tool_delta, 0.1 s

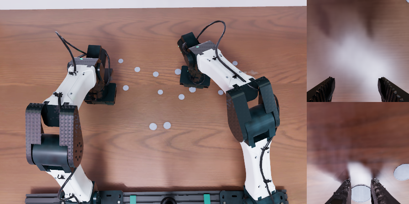R 116 893 383, 2 100 4, 99 -1 -16, 22. L -202 852 306, 0 100 -2, 100 0 -7, 38. Camera 906, -4 94 33, 100 4 0

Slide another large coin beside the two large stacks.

R465502497500497496499 L500500500500500500501
